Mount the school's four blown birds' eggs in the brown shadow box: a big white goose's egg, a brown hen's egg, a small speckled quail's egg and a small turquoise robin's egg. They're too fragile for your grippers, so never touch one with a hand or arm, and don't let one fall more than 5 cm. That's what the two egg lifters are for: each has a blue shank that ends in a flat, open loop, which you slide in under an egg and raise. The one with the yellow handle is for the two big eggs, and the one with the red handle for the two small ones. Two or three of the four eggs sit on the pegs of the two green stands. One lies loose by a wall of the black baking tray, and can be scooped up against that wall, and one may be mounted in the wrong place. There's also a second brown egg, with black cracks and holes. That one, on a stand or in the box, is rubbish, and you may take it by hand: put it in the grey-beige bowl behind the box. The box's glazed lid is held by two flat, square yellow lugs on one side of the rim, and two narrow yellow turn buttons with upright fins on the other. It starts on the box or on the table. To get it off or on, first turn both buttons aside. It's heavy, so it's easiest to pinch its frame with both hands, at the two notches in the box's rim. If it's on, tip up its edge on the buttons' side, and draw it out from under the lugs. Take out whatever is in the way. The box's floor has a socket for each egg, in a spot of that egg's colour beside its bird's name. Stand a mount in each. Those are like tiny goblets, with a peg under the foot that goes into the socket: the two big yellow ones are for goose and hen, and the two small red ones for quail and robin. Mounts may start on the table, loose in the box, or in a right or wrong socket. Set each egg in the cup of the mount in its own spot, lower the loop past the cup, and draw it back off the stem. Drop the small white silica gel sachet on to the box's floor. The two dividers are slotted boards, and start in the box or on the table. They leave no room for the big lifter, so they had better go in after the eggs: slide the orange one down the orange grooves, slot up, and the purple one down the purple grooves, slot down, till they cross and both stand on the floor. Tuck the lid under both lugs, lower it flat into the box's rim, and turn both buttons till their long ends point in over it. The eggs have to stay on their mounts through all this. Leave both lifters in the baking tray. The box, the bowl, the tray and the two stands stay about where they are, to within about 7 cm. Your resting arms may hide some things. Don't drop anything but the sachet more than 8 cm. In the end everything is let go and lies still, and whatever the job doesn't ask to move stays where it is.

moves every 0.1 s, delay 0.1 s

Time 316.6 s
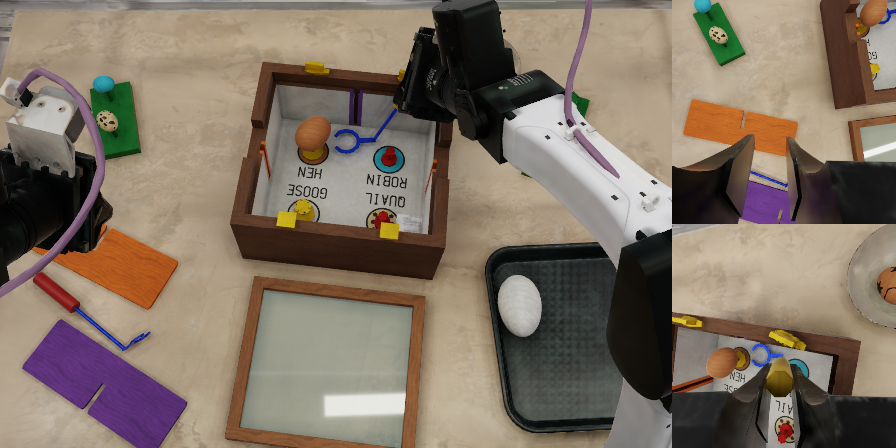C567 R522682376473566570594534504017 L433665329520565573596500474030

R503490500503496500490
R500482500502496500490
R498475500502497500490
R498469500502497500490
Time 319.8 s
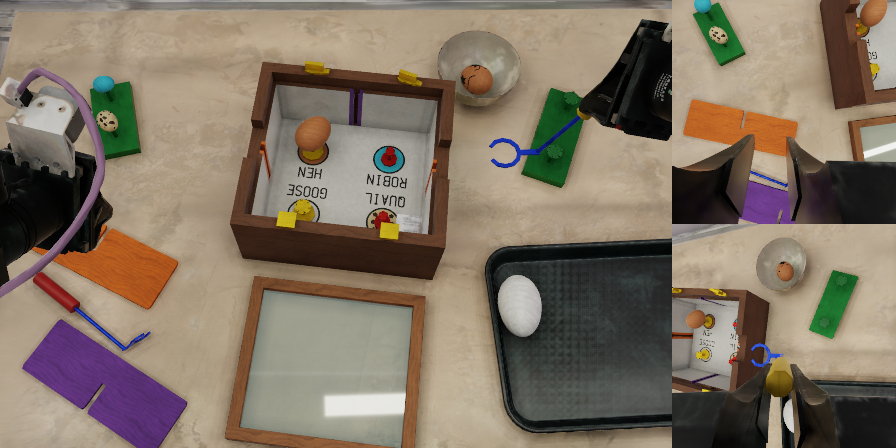C567 R569650350478566572595531502017 L433665329520565573596500474030

R515514480500496499490
R514513481501495499490
R513515479501495500490
R517523471499495500490
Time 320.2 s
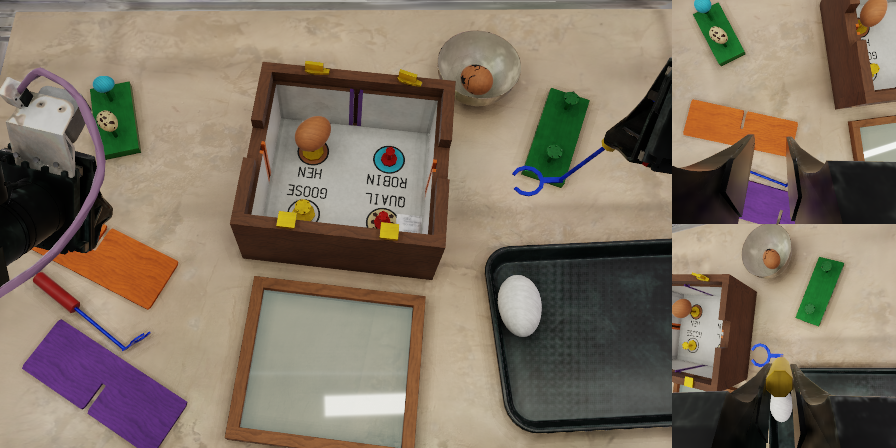C567 R576654343479565573596530501017 L433665329520565573596500474030

R513517478499496500490
R510515479500494500490
R509518477500494501490
R513525469499494501490
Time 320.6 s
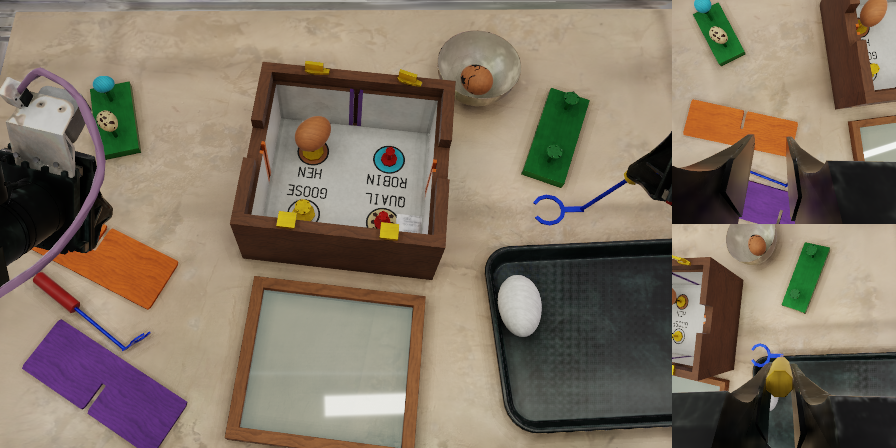C567 R582658335480565573596528501017 L433665329520565573596500474030

R510520476499495501490
R507518477499494501490
R506521474498493501490
R509527467497494502490
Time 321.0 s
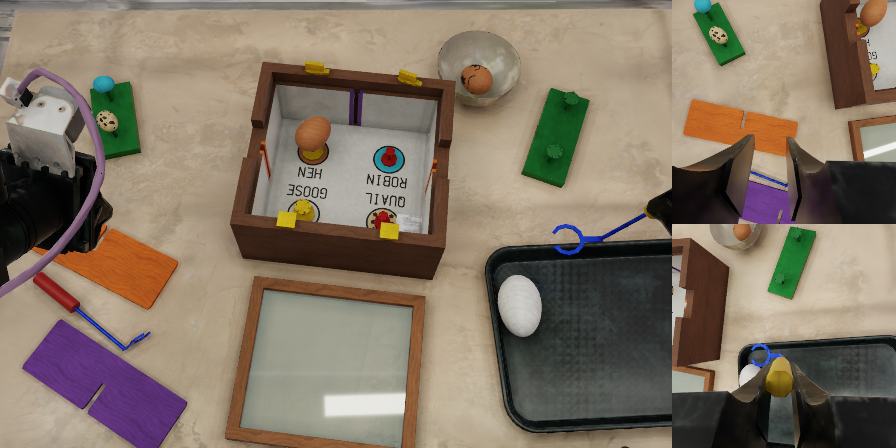C567 R589663327482565574596527500017 L433665329520565573596500474030

R509527466497495502490
R503524470498493503490
R497520477498492504490
R490520484498492505490
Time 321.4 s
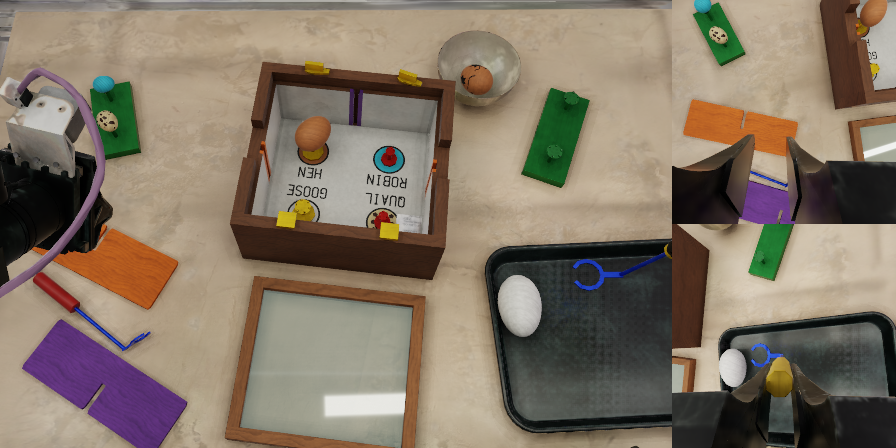C567 R595670317485565574597525498017 L433665329520565573596500474030

R485520489498492505490
R483520492498493505490
R485515495498494504490
R487511499499495504490
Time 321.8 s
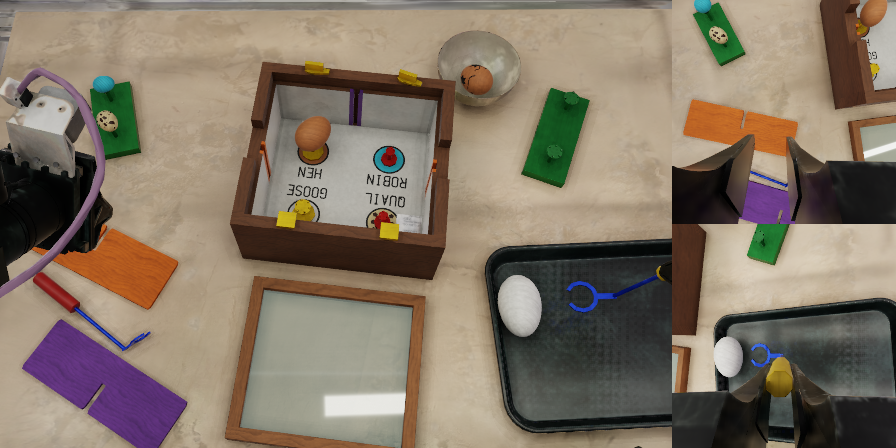C567 R594675313482566573597526500017 L433665329520565573596500474030

R487510501499495504490
R487511501499495504490
R487512501499496504490
R488511501499497504490
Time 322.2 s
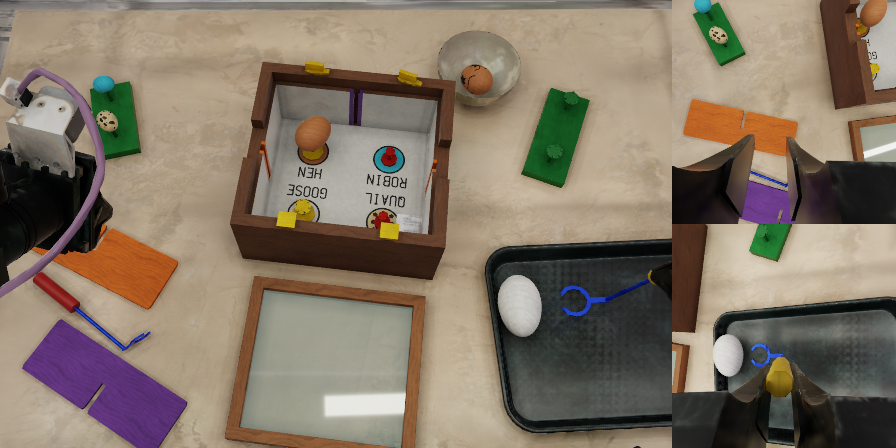C567 R592677313481566573597525502017 L433665329520565573596500474030

R490508501499497504490
R492506501498498504490
R493505501498498504490
R493506500497498505490
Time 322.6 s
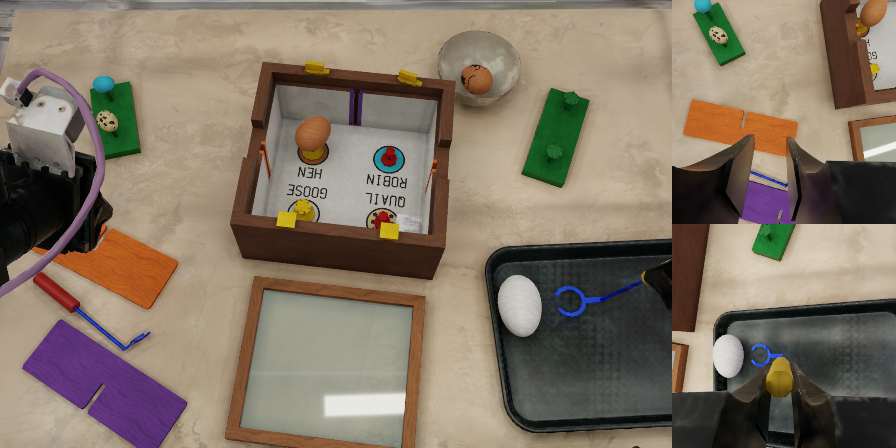C567 R591678313481565573597525504017 L433665329520565573596500474030

R493506499497498505490
R493506499497498505490
R493506499497498505490
R493505499497498504490
R494503499498499503490
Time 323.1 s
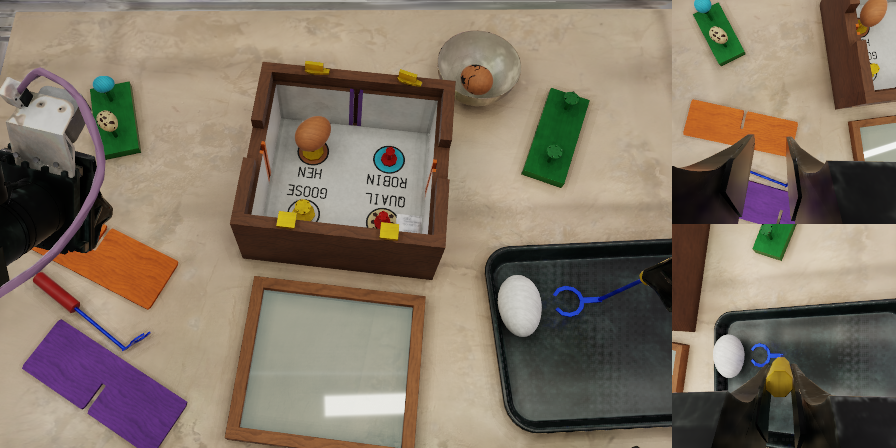C567 R591679314479566573596526504017 L433665329520565573596500474030

R496501498
R497501498
R499501498
hold
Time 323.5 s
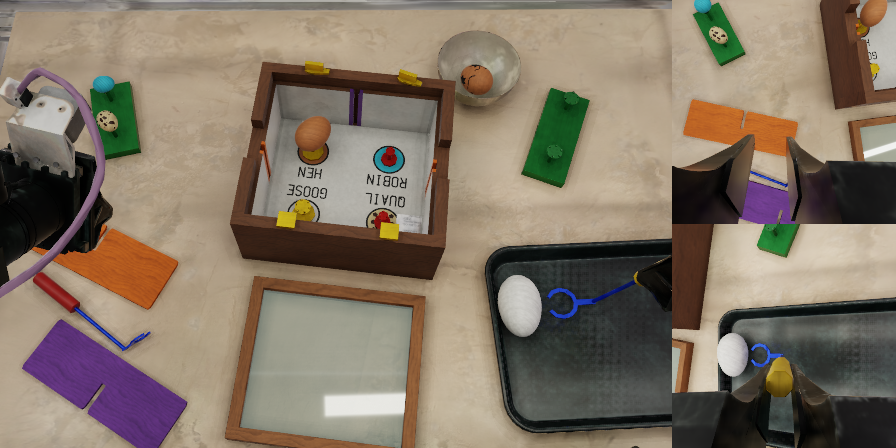C567 R590679314477566572596528504017 L433665329520565573596500474030

hold
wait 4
R500502501
R499505502
R498507503
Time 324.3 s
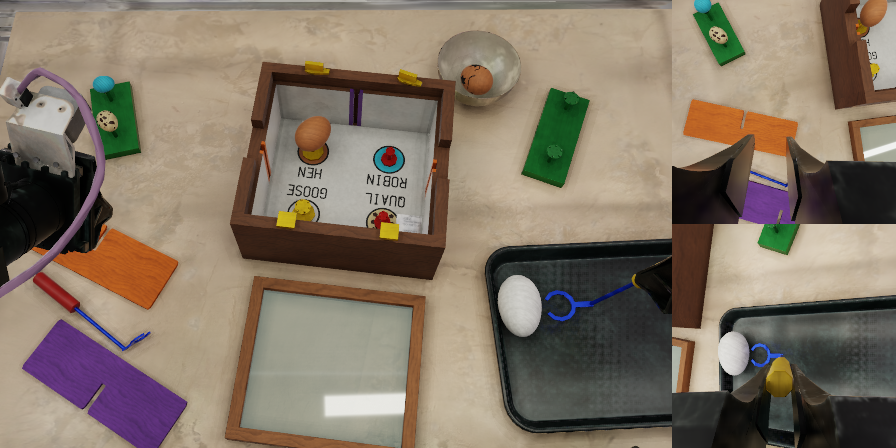C567 R589680313477567571596529504017 L433665329520565573596500474030

R498506506
R499505508503500498490
R501504509503501497490
R503502508503501497490
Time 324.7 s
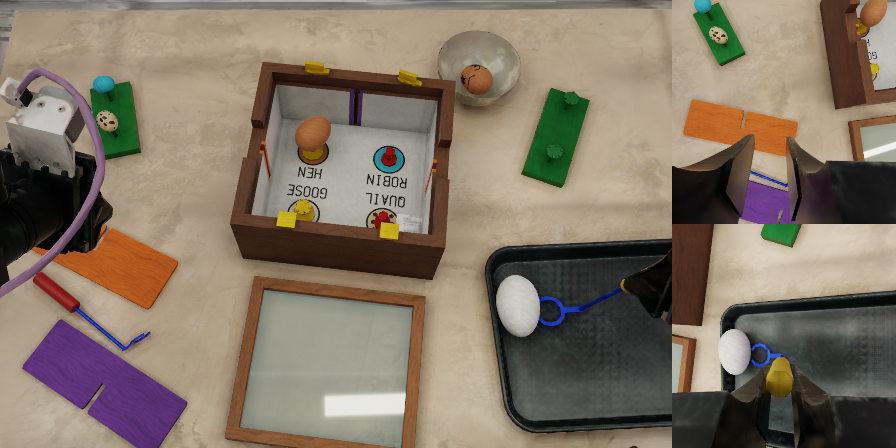C567 R587683313475567570595531504017 L433665329520565573596500474030

R505499507503501496490
R506497506502501496490
R506497505502501496490
R505498505502501496490
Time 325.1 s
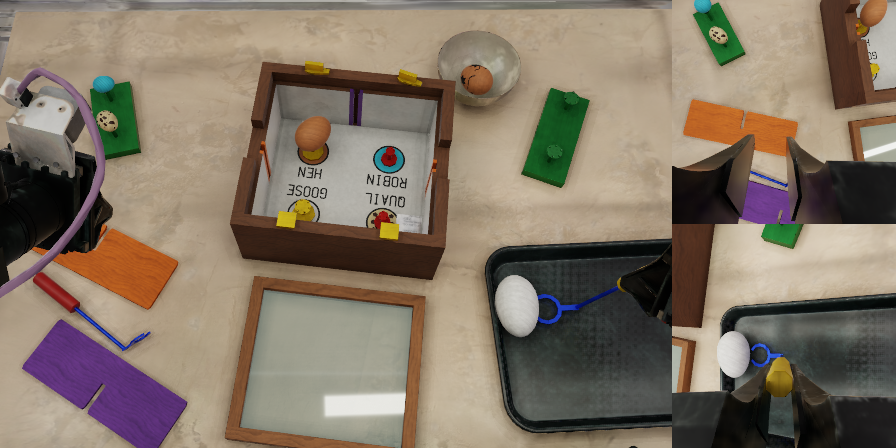C567 R587684313474566570595532505017 L433665329520565573596500474030

R505498505502501496490
R505498504501501497490
R504499502
R503499501
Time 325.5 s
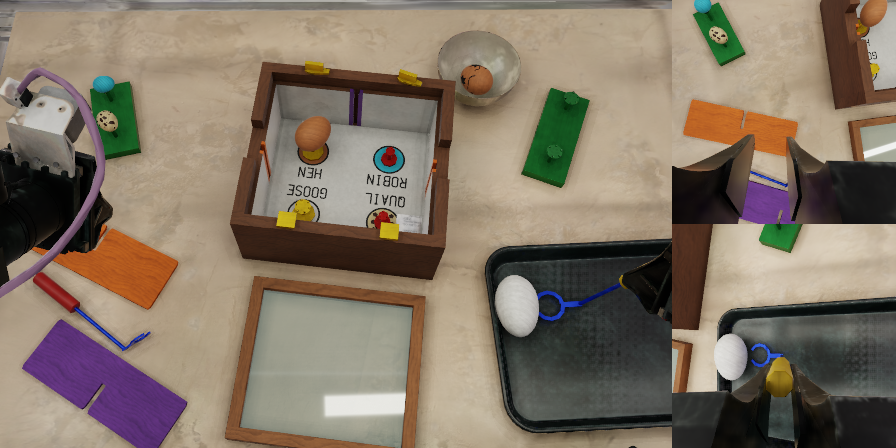C567 R587684314476566571595529505017 L433665329520565573596500474030

R502499501
hold
hold
hold
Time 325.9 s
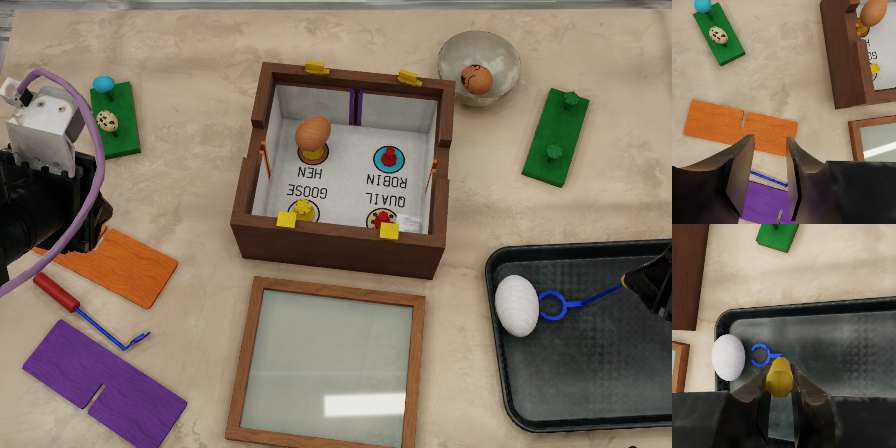C567 R588684314477566571596529504017 L433665329520565573596500474030

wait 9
R500498501
R500498501
R500498501
R500500501
R500502500499500501490
R500504500
R500506500498500502490
R500506500497500502490
R500506500497500502490
R500506500497500502490
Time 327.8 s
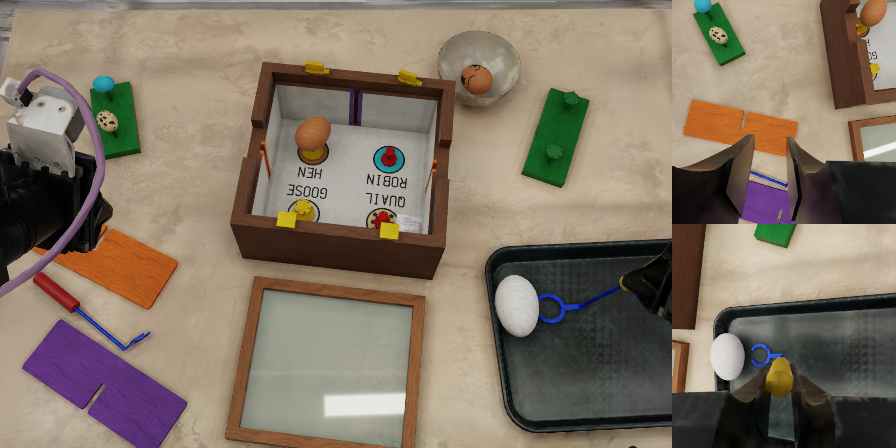C567 R588686314476568569595531503017 L433665329520565573596500474030

R500505500
R499506499498500502490
R499508499497500502490
R499508498497500502490
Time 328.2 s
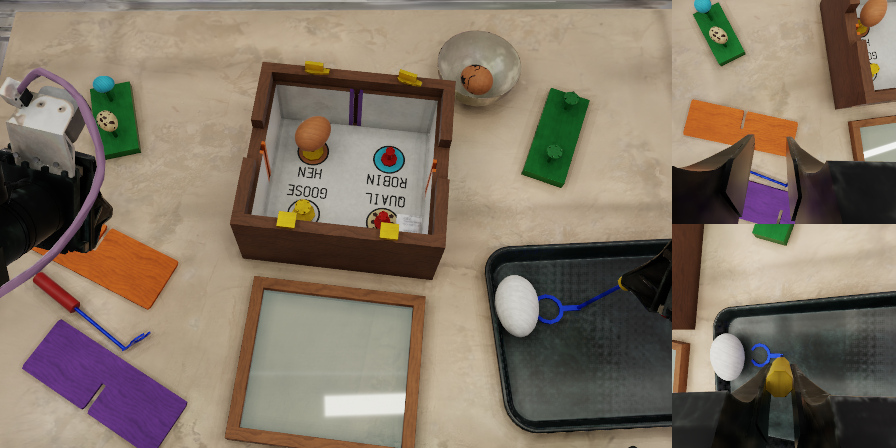C567 R588686315475569568595532502017 L433665329520565573596500474030

R500500500500500500490
R500500500
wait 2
R497500499
R495500499
R492499498
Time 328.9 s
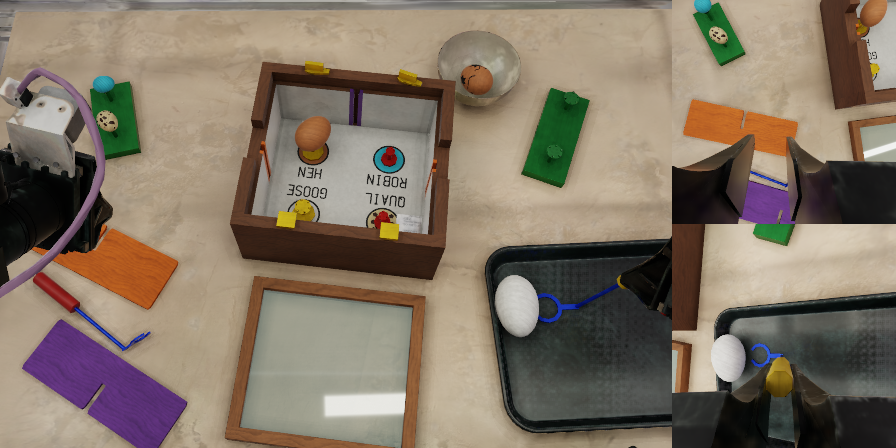C567 R588687315474569568594533502017 L433665329520565573596500474030

R491499497501500499490
R491501496501501499490
R490503495501501499490
R489506494
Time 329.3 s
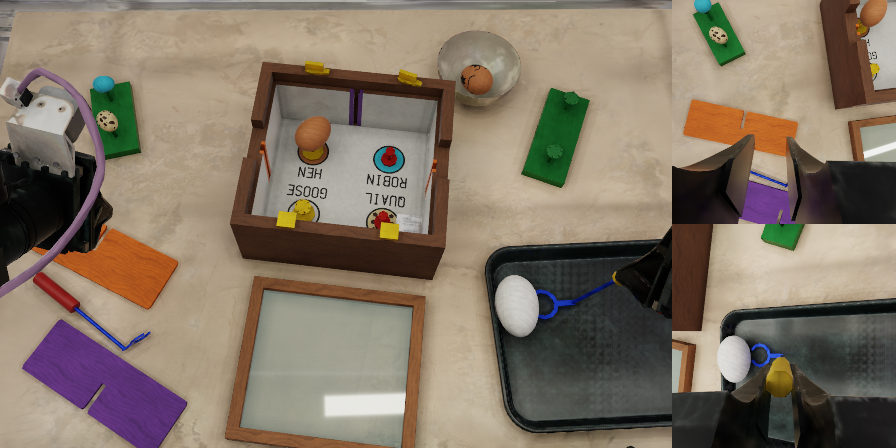C567 R586684316474567569595532504017 L433665329520565573596500474030

R488509493499501500490
R488510492
R488510493499502501490
R488510493
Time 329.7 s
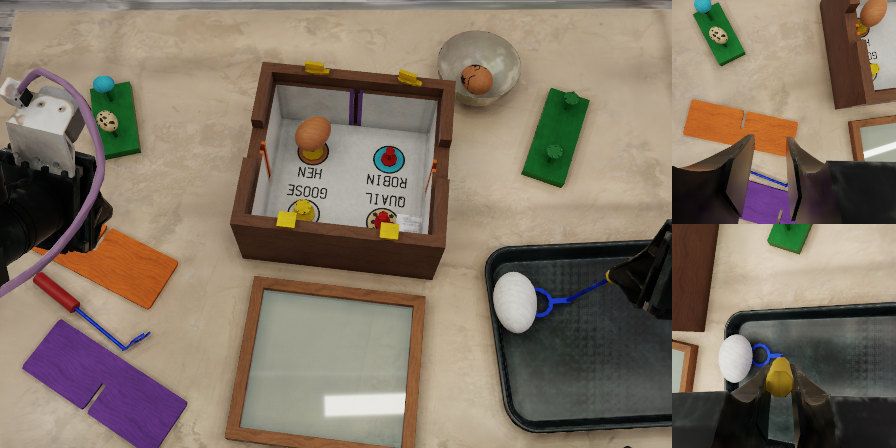C567 R583683316475566571595530505017 L433665329520565573596500474030

R488510493499502500490
R489509493
R490509493
R491510494499502500490
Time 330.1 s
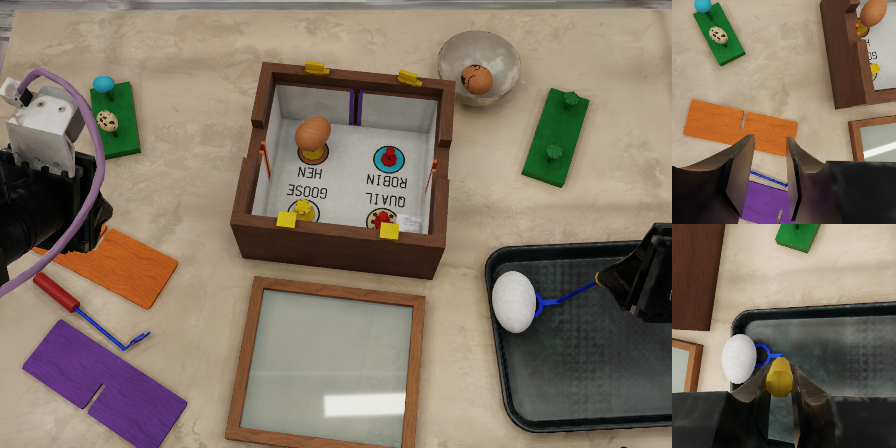C567 R580683315476566571596529506017 L433665329520565573596500474030

R491510494
R491511494499502500490
R492510494
R495510495
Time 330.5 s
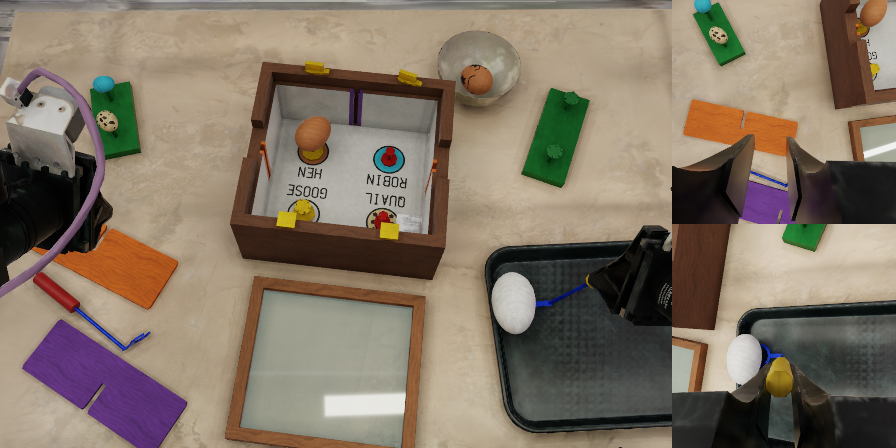C567 R577683314476566572596529506017 L433665329520565573596500474030

R498510496
R500510496
R500510496
R499510496
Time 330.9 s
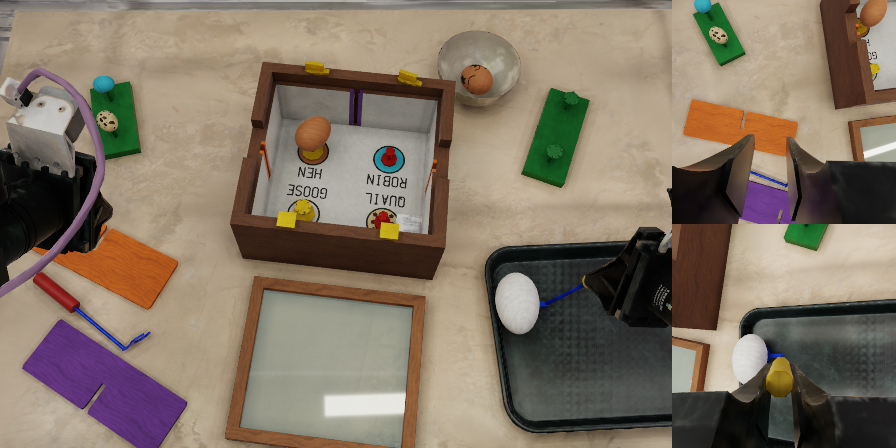C567 R576683314477566572596529505017 L433665329520565573596500474030

R499509497
R499505499
hold
hold
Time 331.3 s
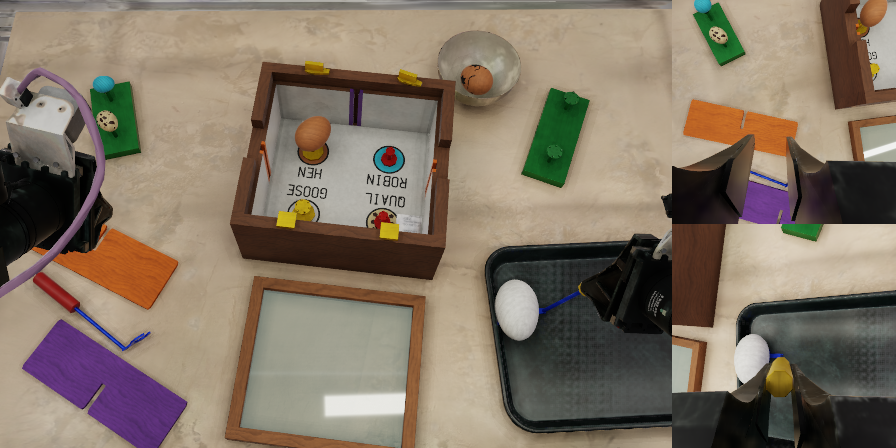C567 R576686313477567571596529504017 L433665329520565573596500474030

hold
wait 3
R504497499500500502490
R509494500500500504490
R510489500501500505490
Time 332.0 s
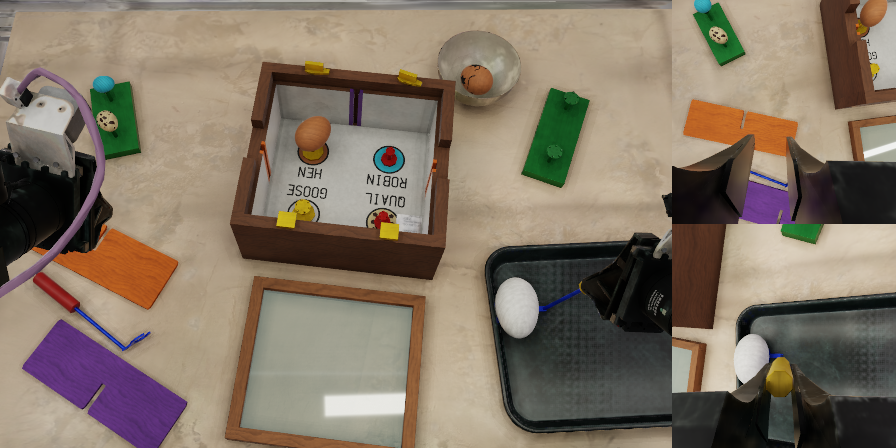C567 R576685313478566572596529503017 L433665329520565573596500474030

R508483500500498506490
R500471501501495504490
R495459503502494502490
R485452507502493501490
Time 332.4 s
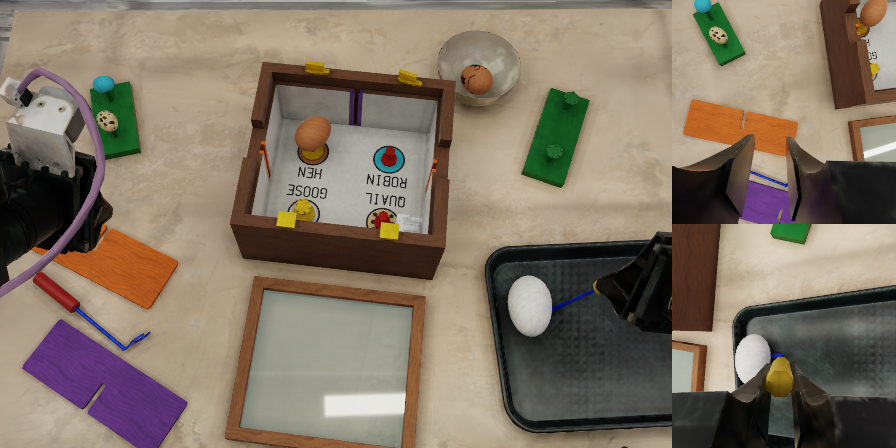C567 R580683313477566572595533500017 L433665329520565573596500474030

R477452509501492501490
R468451512499491501490
R467452515497494501490
R467452517497496501490
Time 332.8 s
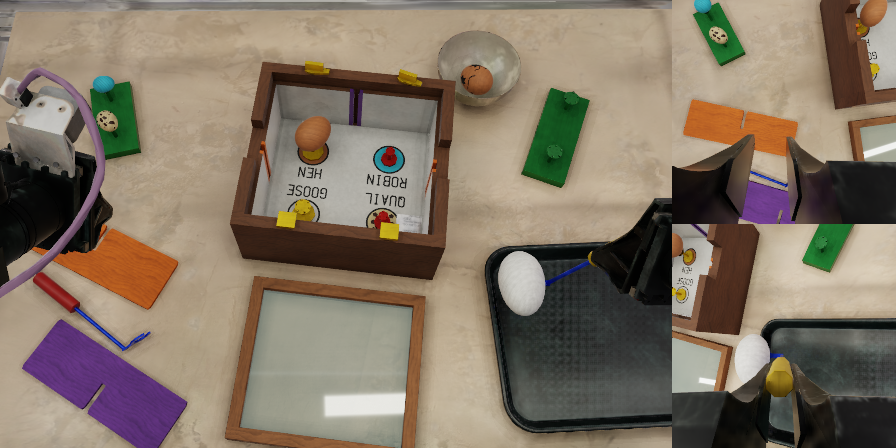C567 R572668317470563572594532512017 L433665329520565573596500474030

R468452518497497501490
R468454519497498501490
R468456520497498501490
R465459522497497501490
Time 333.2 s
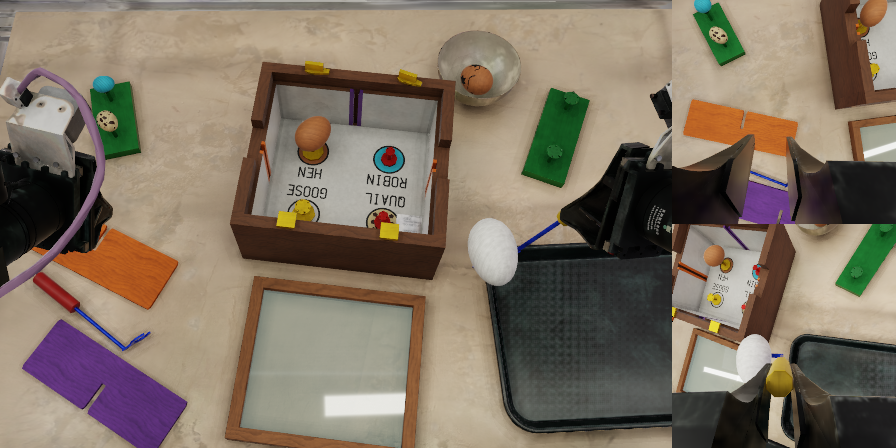C567 R560654323463563569593532520017 L433665329520565573596500474030

R464461523497497500490
R464468523498497500490
R466474522498497500490
R473481517498498500490
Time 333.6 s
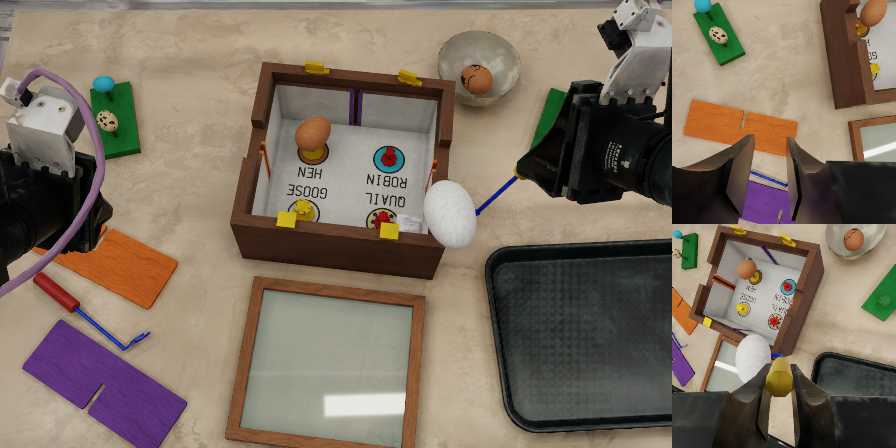C567 R546643331458563565591533527017 L433665329520565573596500474030

R475485517499498499490
R474487518499497499490
R469491521500496499490
R465494524500495500490
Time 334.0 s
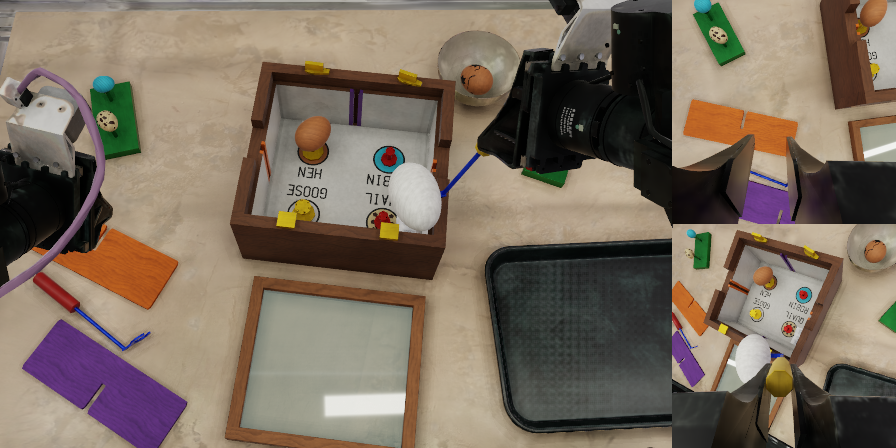C567 R536641336455565561589533531017 L433665329520565573596500474030

R475496518501497500490
R475498520502497500490
R473498523504497501490
R470496526505496502490
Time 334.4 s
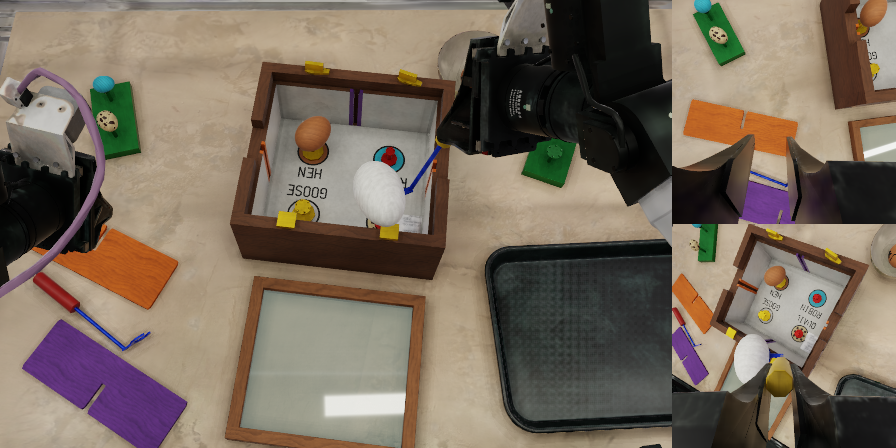C567 R527644340452568556588533534017 L433665329520565573596500474030

R466501528505495502490
R465504528504495502490
R468502527505495502490
R466503527505495502490
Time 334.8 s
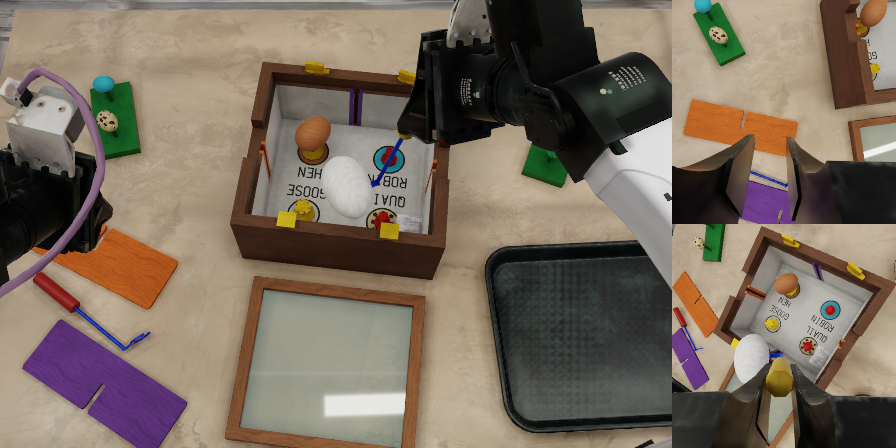C567 R517649346449568553586533539017 L433665329520565573596500474030

R466505527506495502490
R469503525506495503490
R475509523506496503490
R481515521506497503490
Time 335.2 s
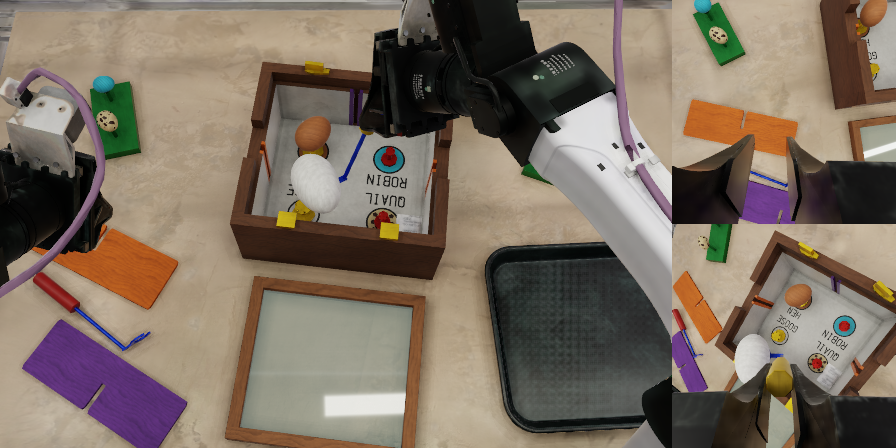C567 R508656351447568550584533544017 L433665329520565573596500474030

R486518519506498503490
R490525514504498502490
R492529510
R494525508
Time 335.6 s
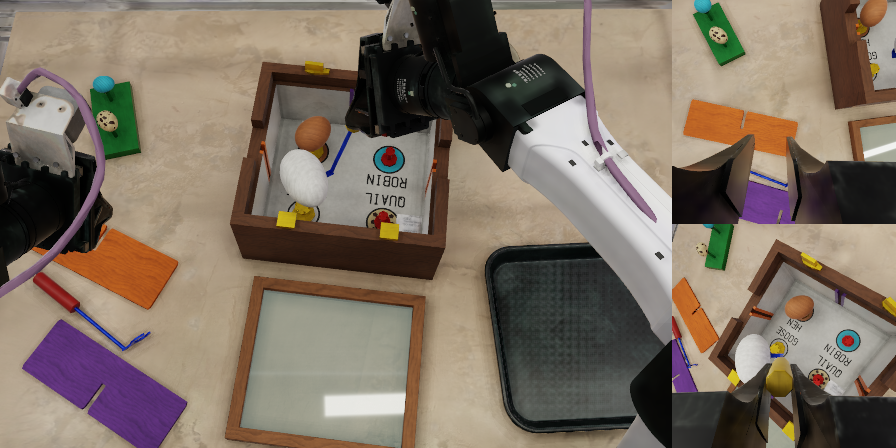C567 R505662354445566552583533545017 L433665329520565573596500474030

R495518507
R495513506503499501490
R496510506503499501490
R496507505
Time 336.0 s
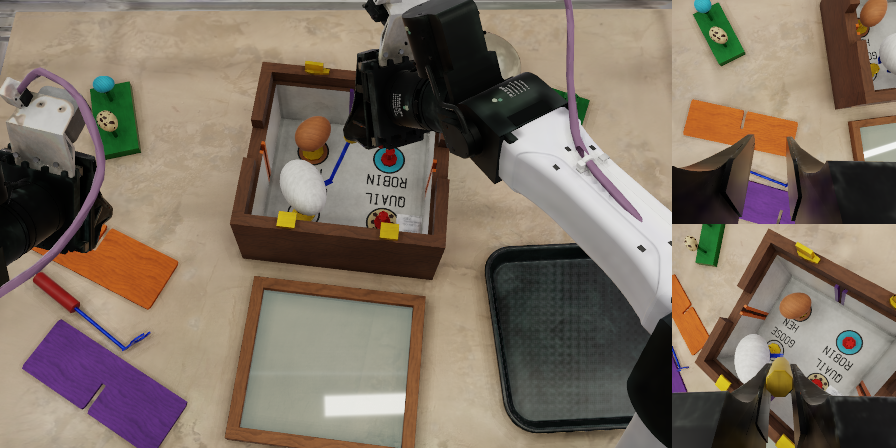C567 R505668355445566552583533545017 L433665329520565573596500474030

R497507504
R498508504
R499511503
R499511502
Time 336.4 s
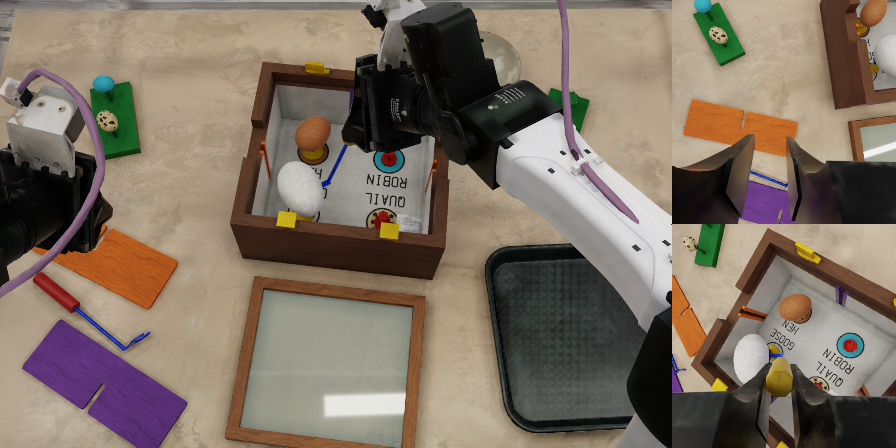C567 R504670355445565552582533546017 L433665329520565573596500474030

R499507502
R499503503
R498501503
R498500503
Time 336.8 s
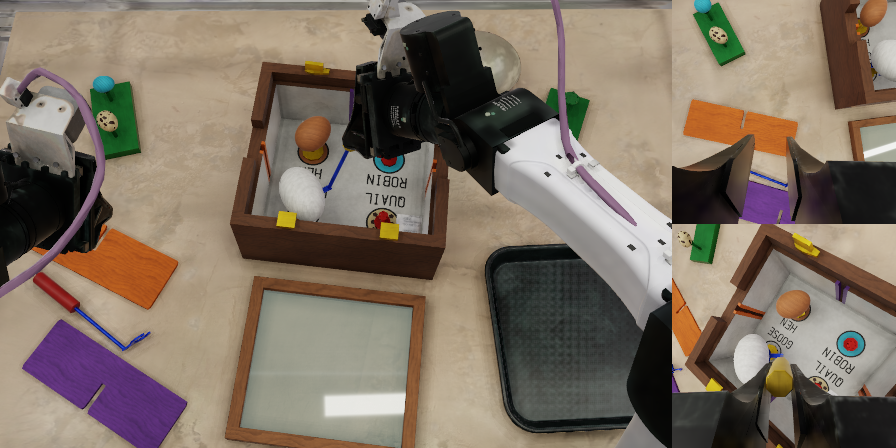C567 R504673355445565552582533546017 L433665329520565573596500474030

R499501503
R499501502
R499501502
R499502502
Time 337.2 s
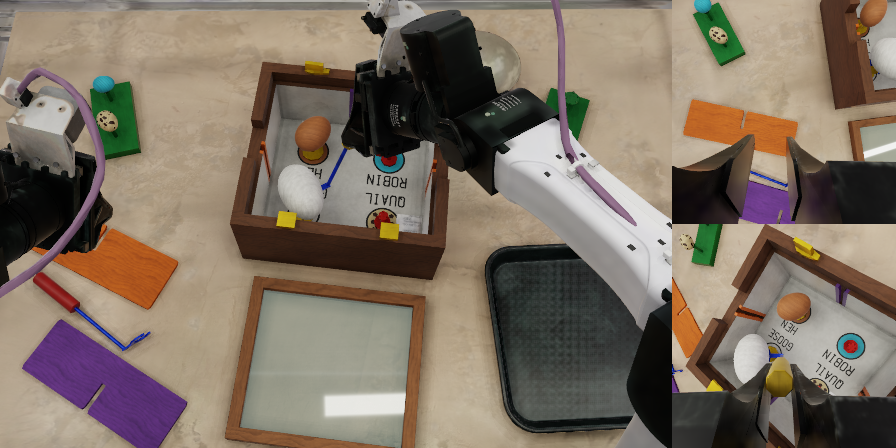C567 R504672355444564553582533546017 L433665329520565573596500474030

R500502501
R500502501
hold
hold
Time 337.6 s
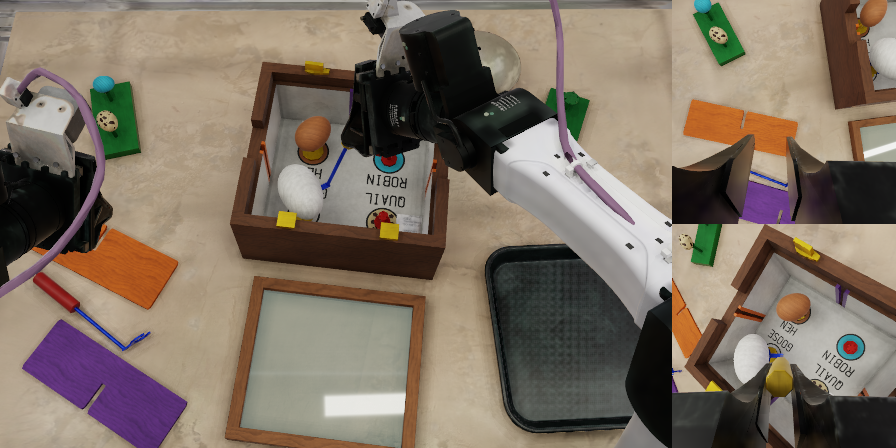C567 R504673356444564553582533546017 L433665329520565573596500474030

hold
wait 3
R501501501
R502504502
R503505503
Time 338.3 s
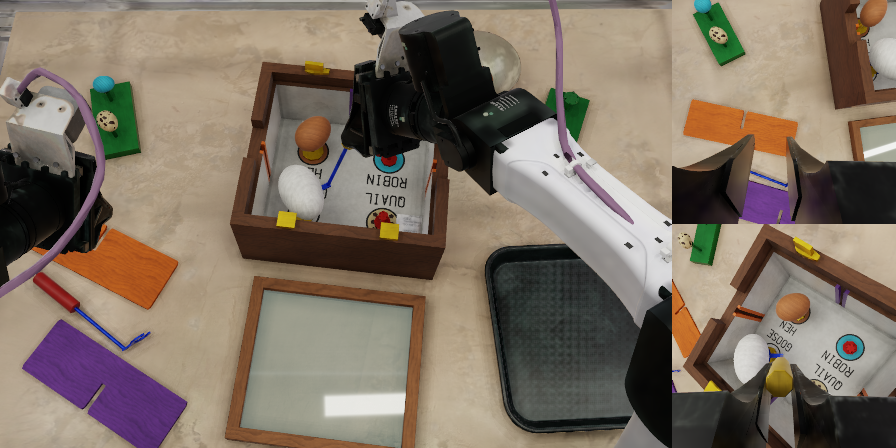C567 R504673356444564553582533547017 L433665329520565573596500474030

R503507503
R503509502499500501490
R503508501
R503506500
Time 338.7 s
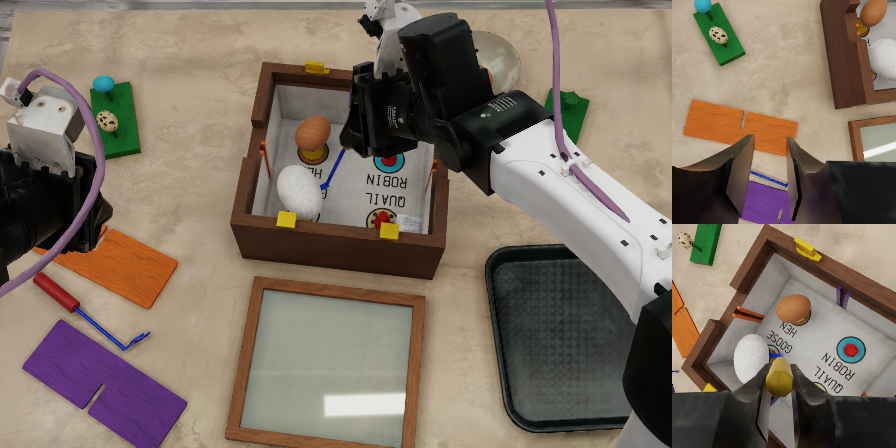C567 R503674356444564552582533548017 L433665329520565573596500474030

R503502501
R503501501
R503501501
R503501501
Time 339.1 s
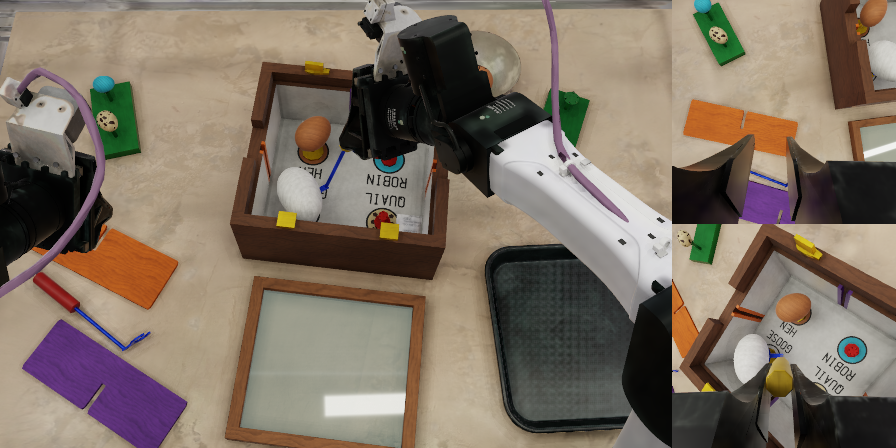C567 R503675356443564552581533548017 L433665329520565573596500474030

R503501500
R502501500
hold
hold
